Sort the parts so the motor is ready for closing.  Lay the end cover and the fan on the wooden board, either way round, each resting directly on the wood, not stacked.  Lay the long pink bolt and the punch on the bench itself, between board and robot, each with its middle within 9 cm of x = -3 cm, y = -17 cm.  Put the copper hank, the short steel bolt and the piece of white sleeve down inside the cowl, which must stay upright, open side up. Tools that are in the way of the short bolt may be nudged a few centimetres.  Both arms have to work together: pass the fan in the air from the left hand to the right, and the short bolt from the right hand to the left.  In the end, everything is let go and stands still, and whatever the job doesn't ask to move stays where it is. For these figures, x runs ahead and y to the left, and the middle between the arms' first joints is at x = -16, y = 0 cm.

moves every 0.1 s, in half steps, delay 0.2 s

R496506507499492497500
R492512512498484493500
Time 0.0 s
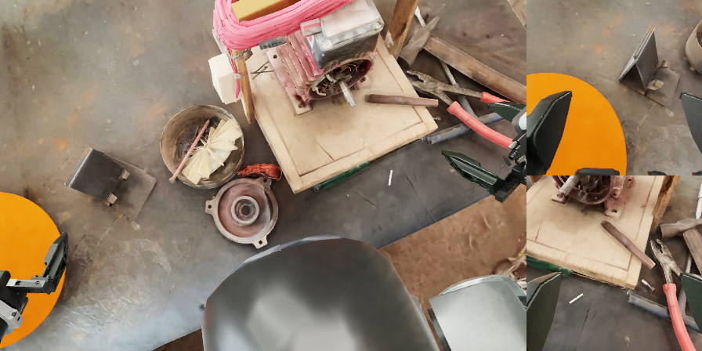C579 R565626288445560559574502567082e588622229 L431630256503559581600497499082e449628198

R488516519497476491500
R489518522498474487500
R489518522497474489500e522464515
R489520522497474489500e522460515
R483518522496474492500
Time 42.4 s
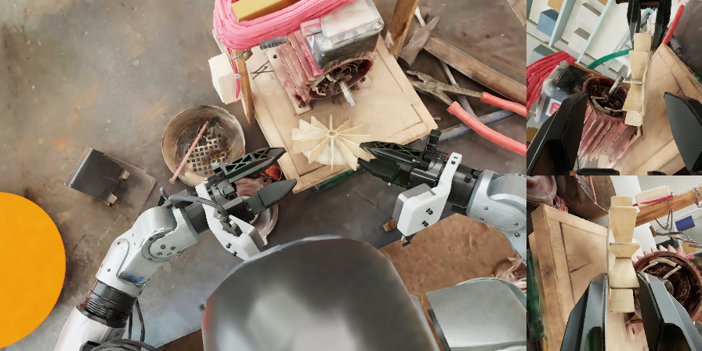C579 R534634283416533544500421561019e590615221 L510630277588498547526585454057e448630216

R526508504516510490490
R528512505516510488490
R532516506519512485490
R534518506521512486490
R531518508524512484490
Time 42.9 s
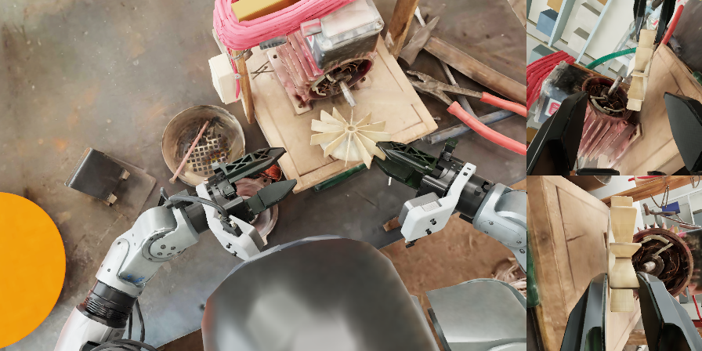C579 R540636284423533555499413550019e588616215 L510630277589498546526585454057e448630216

R529516507521512486490
R527514506521512486490
R520510504514508490490
R520512504511508493490
R520510504510510495490
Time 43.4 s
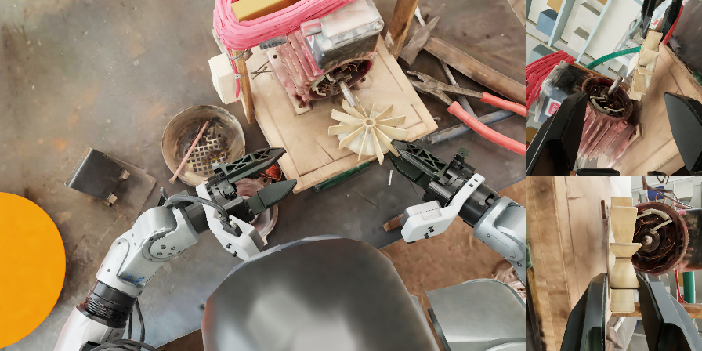C579 R545638286431529567494406534019e583619211 L510630277589498546526585454057e448630216

R522510505510512495490
R518508503510510495490
R518508503510508495490
R516508503508508494490
R512506502506506495490
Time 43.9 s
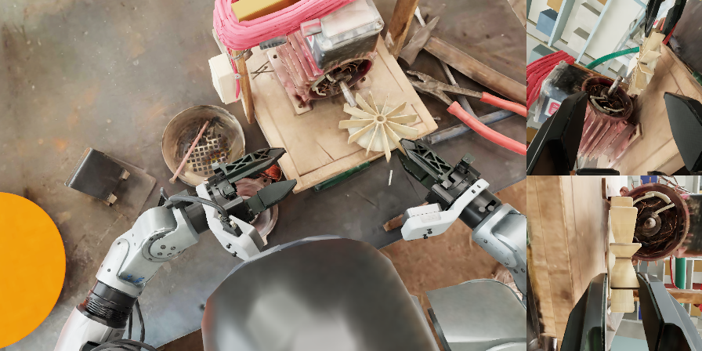C579 R548639287437525573493404527019e580621209 L510630277589498546526585454057e448630216

R512504502505508497490
R511504504507508498490
R511506504509510499490
R511506504508510496490
R511506504507510498490
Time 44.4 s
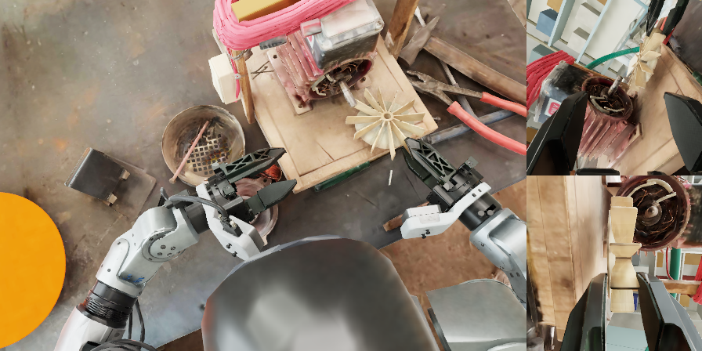C579 R550640288441522578493403522019e578622208 L510630277589498546526585454057e448630216

R508506502505506497490
R505506504
R506512502
R504512501
R504512501500502500490
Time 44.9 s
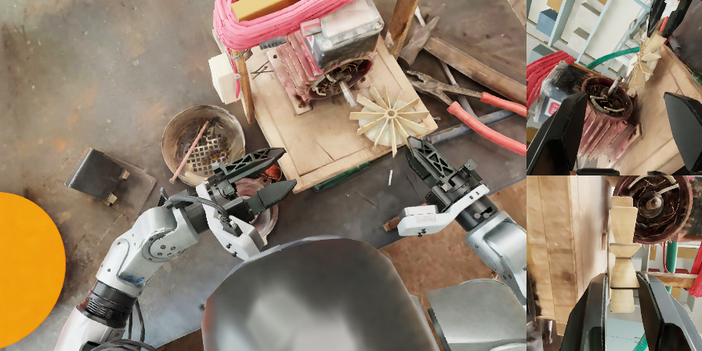C579 R551641289444520580492402519019e576624207 L510630277589498546526585454057e448630216

R502512501
R502512501502504501490
R501510498
R501506498
R501504498
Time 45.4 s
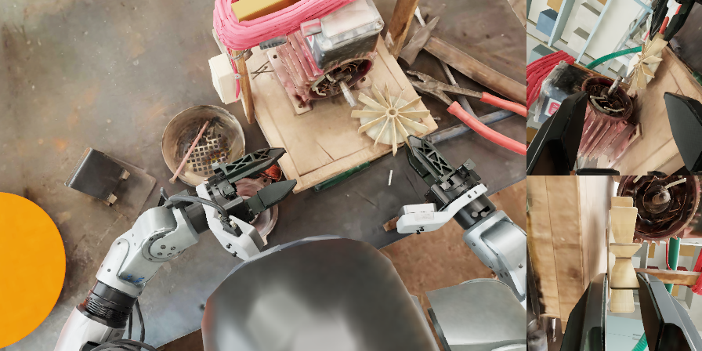C579 R552643289445519581492402517019e576625208 L510630277589498546526585454057e448630216

R501502498497500501538
R501502498497500501538
R501502498499500502530
R501504498499500502510
hold
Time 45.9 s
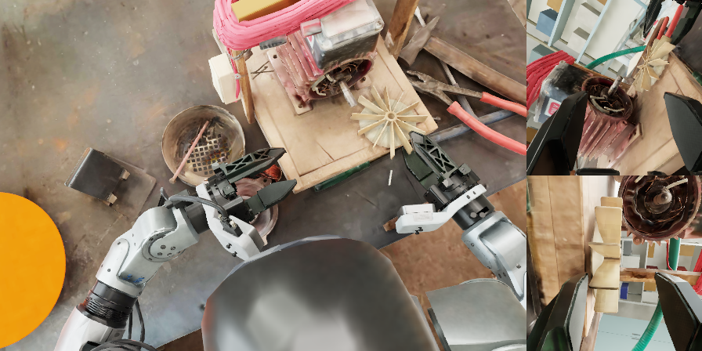C579 R552643289445519581492402517055e575625208 L510630277589498546526585454057e448630216

R499504497
R499504497
R499502497
R501504496
R501504496
R501504496
R501504498
R501504498
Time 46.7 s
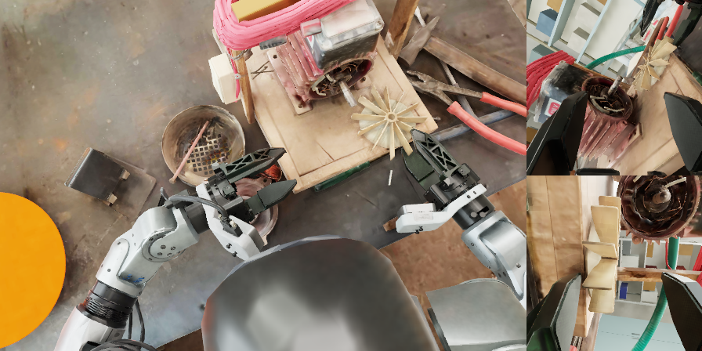C579 R552643289445518581492402517055e575625208 L510630277589498546526585454057e448630216

R501504498
hold
R501502498
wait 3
R506500487
R513500479
R518498474
R520498475500502500500
R517500480
R521500486490504499500
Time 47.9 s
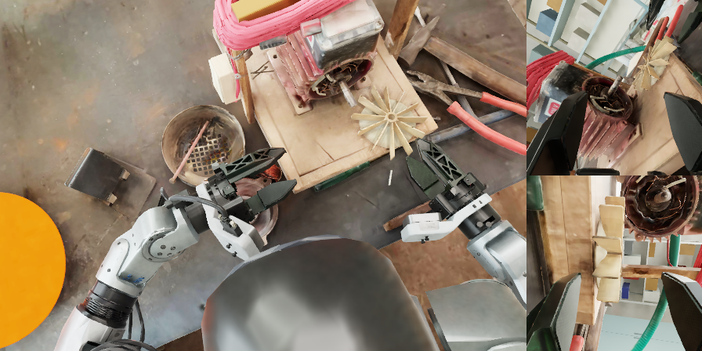C579 R554644285445519581493402518055e576622205 L510630277589498546526585454057e448630216

R528502490480506498500
R530502492477508501500
R526498504472510502500
R522496515468512501500
R523494520462512501500
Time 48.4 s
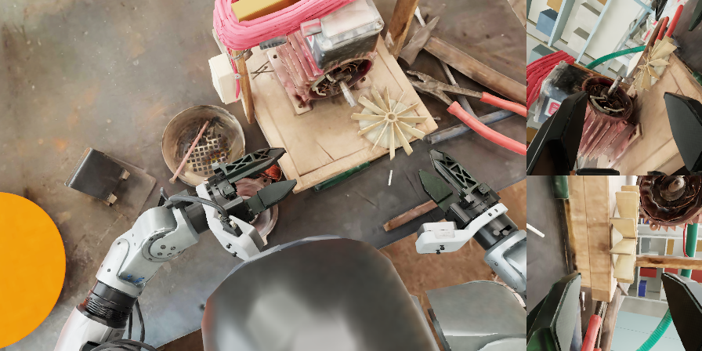C579 R559645283448534578492407536055e580617205 L510630277589498546526585454057e448630216

R523496522460514500500
R524496522460514502460
R526496523460516500460
R530496524462516501472
R528496525462516501491
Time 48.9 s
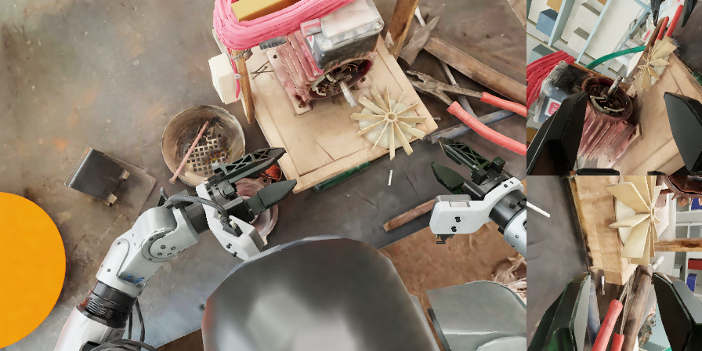C579 R563646287454556569494421561023e586612209 L510630277589498546526585454057e448630216

R521496519475512500500
R521498519475512500500
R524500524473512500500
R522500524477510499500
R526504523475514499500
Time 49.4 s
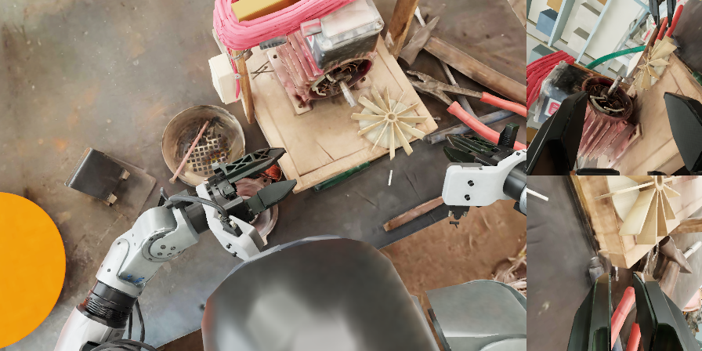C579 R567646291458572556498438578014e592608218 L510630277589498546526585454057e448630216

R524504524473512498500
R520504523475510499500
R519506521475512500500
R517508520473512500500
R514506523475512499500
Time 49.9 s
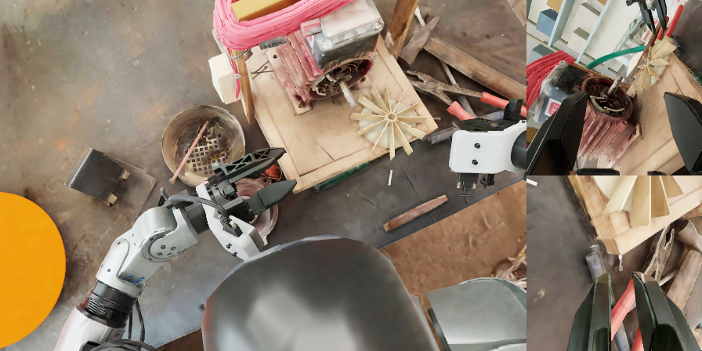C579 R570648294462582542502455589014e595605229 L510630277589498546526585454057e448630216

R511508518475512499500
R509508518477512499500
R507506517480510498500
R507506517482510498500
R507502513490508499500
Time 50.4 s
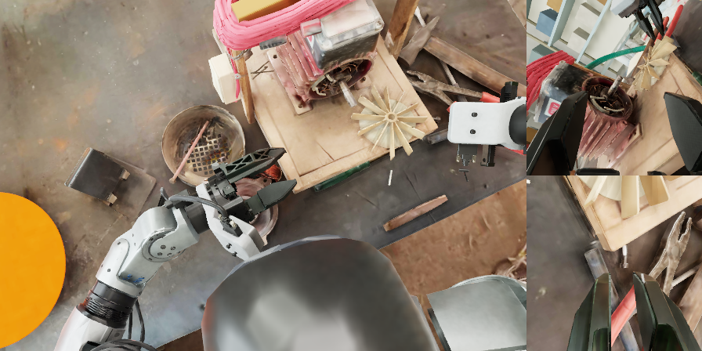C579 R570650297465590528507473596014e596603238 L510630277589498546526585454057e448630216

R507500513492506500500
R504500514492506500500
R502498520492506500500
R505500516492506500500
R506498514492506498500
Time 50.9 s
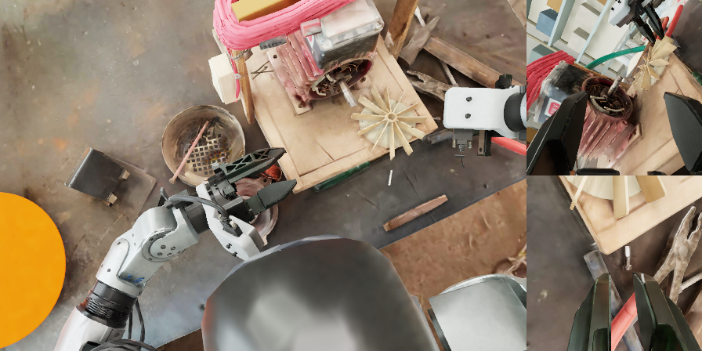C579 R570652299466592519509483598014e595602244 L510630277589498546526585454057e448630216

R506498514492506498500
R503496516494506498500
R504496514
R504496514498504499500
R503494518498504499500
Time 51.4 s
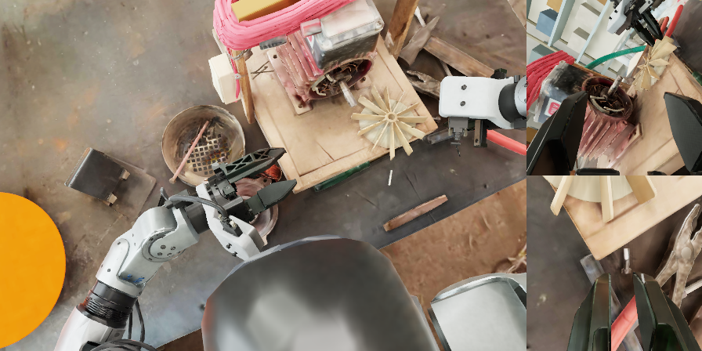C579 R570653300467593513512490599014e593602248 L510630277589498546526585454057e448630216

R500494519
R502496515499504497500
R502496515499504497500
R501494517498504499500
R505494516
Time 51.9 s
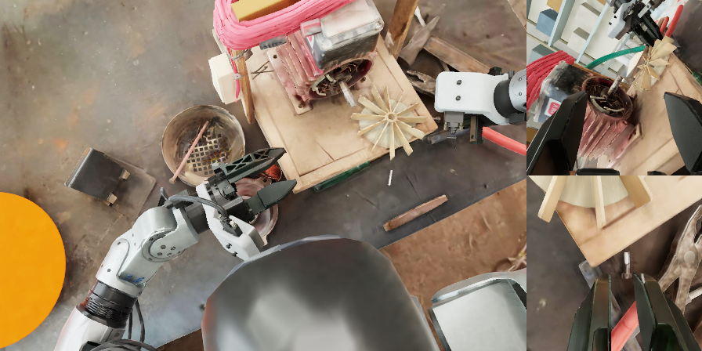C579 R568654301466594510513494599014e593602251 L510630277589498546526585454057e448630216

R506492514e497488510
R504492514e498488506
R502488515
R502488515
R502488515506502500500
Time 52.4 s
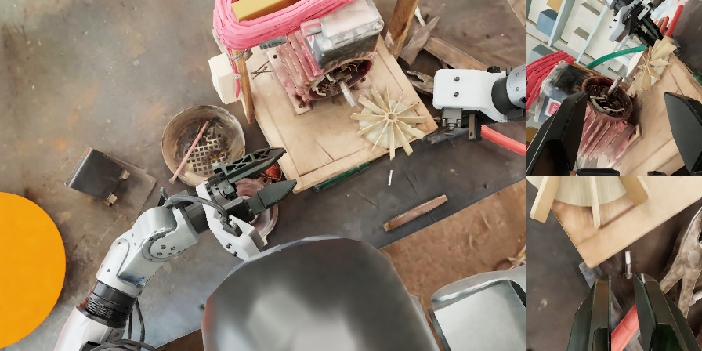C579 R569655301467594507514498599014e592601252 L510630277589498546526585454057e448630216

R503488516507502498500
R503488516507502498500
R503486516506502500500
R502486515506502500500
R503486516
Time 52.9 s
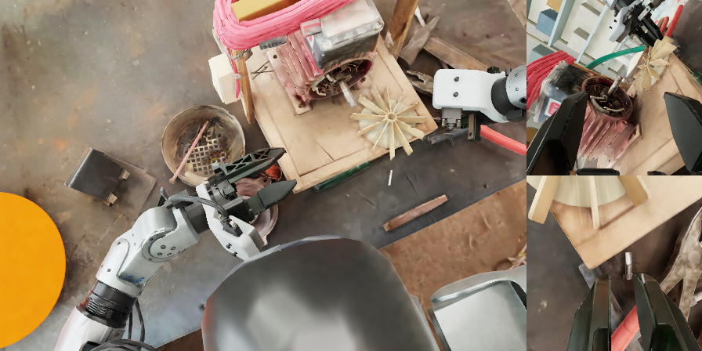C579 R569655301467594507514498599014e592601252 L510630277589498546526585454057e448630216

R503486516506502500500
R503486516507500498500
R503486516507500498500
R503486516507502498500
R503486516506502500500
R503486516506502500500
R503486516506500500500
R502486515506500500500
R501488517506502500500
R501488517507502498500
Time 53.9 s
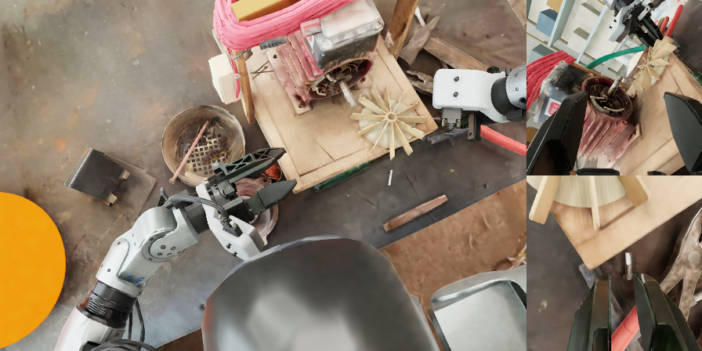C579 R569655301467594507514498599014e592601252 L510630277589498546526585454057e448630216

R503486516507502498500
R503488516506502500500
R503486516506500500500
R503486518506500500500
R503486518506502500500
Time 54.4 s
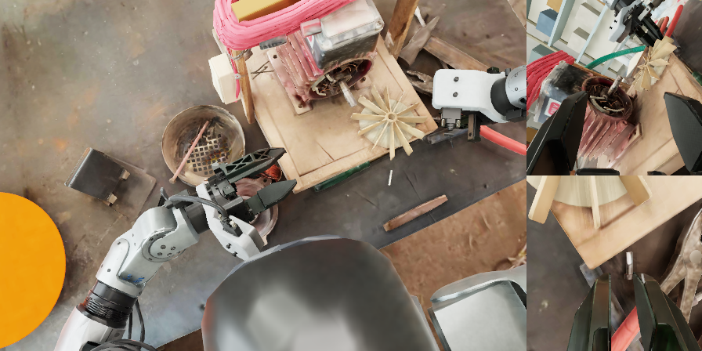C579 R569655301467594507514498599014e592601252 L510630277589498546526585454057e448630216

R502486515507502498500
R503488516507502498500
R503488516506500500500
R503486516506500500500
R503486516506500500500
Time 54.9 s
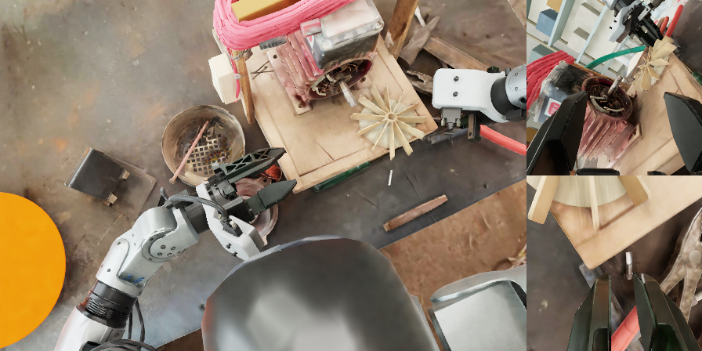C579 R569655301467594507514498599014e592601253 L510630277589498546526585454057e448630216

R502488515506502500500
R502488515507502498500
R502490515508494496500
R500494515506484494500
R499496516505476489500
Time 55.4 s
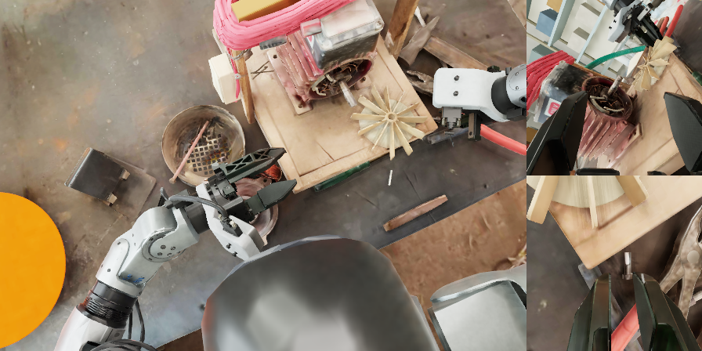C579 R569655301467594506514498599014e592601253 L510630277589498546526585454057e448630216

R503500516506476487500
R503502511504478489500
R503502511505482491500
R502500513505484491500
R504498514504488493500e496488511
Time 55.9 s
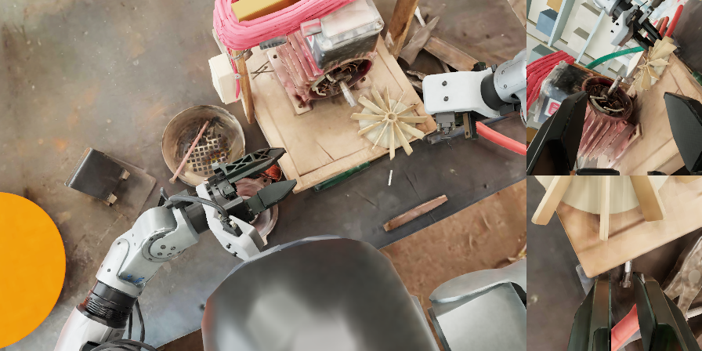C579 R567657301472596501495497600014e590602256 L510630277589498546526585454057e448630216

R504496514506494495500e497488510
R504498514505500497500
R500500515506500502500
R499498516506502500500
R503496518509502499500
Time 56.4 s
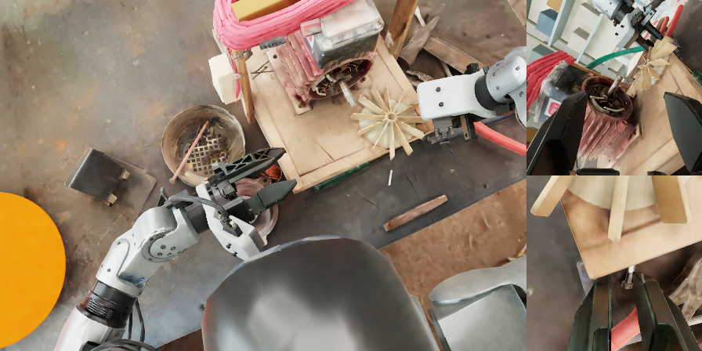C579 R567659300475597498490499599014e590602257 L510630277589498546526585454057e448630216

R501496517507502498500
R499498516506500500500
R501496517506500500500
R501492517506500500500e498490506
R501488517506500500500e498488506
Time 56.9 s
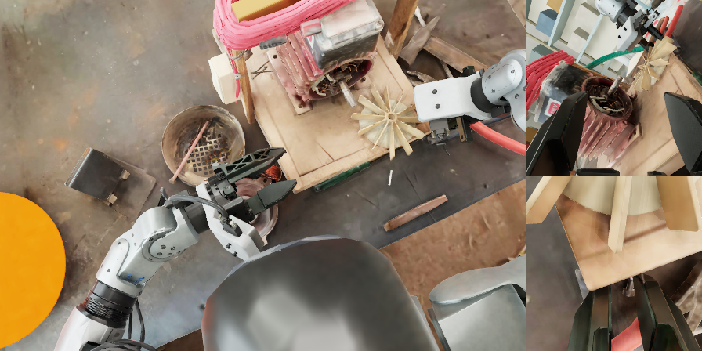C579 R567660300474597499490499600014e590602257 L510630277589498546526585454057e448630216

R502490515506502500500
R502488515506502500500
R503486518506502500500
R503488516506502500500
R501488517506502500500
